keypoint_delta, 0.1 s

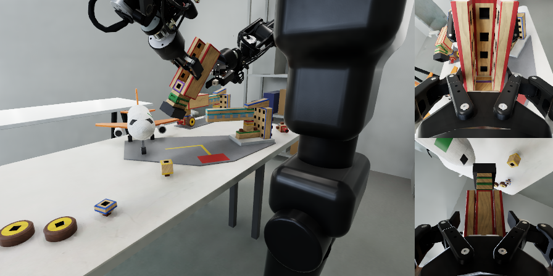R -34 38 742, -67 41 -62, 74 39 -55, 82. L -51 14 699, 32 52 79, 74 39 -55, 64. Camera 296, 0 29 96, 100 0 0

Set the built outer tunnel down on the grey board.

R494505493497499505503502498 L500500500470484522530516478
